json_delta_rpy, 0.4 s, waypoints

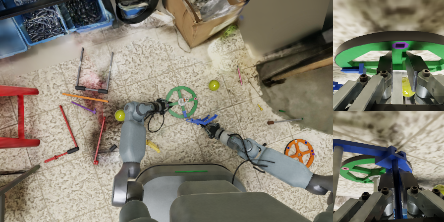R 272 -84 62, 41 59 -70, -81 58 1, 8. L 382 70 11, 17 -69 -71, 97 23 0, 16. Camera 293 200 1105, 5 -9 -100, -1 -100 9

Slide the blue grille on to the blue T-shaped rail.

{"right": {"position": {"x": -1.6, "y": 68.0, "z": -6.0}, "rotation": {"roll": -0.6, "pitch": -2.4, "yaw": 4.2}, "grip": 0.00}, "left": {"position": {"x": 0.1, "y": 0.1, "z": 0.0}, "rotation": {"roll": -0.1, "pitch": 0.3, "yaw": 0.0}, "grip": 0.00}}
